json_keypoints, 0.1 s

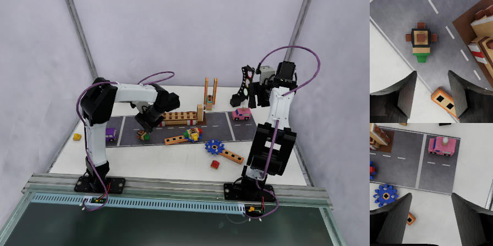R 291 -340 237, 75 21 -62, 27 -96 -1, 65. L 275 135 79, 33 49 -80, 87 -49 6, 51. Camera -459 -83 819, 72 5 -69, 6 -100 -1
{"right": {"points": [200.8, -365.8, 311.8, 279.9, -299.3, 237.6, 302.5, -381.1, 236.9]}, "left": {"points": [235.3, 75.8, 176.0, 305.6, 117.8, 81.3, 243.7, 152.5, 77.4]}}

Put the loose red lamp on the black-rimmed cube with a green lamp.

{"right": {"points": [200.8, -365.8, 311.8, 280.0, -299.3, 237.6, 302.5, -381.0, 236.9]}, "left": {"points": [229.1, 84.6, 169.9, 297.8, 134.0, 77.7, 236.2, 169.5, 78.2]}}
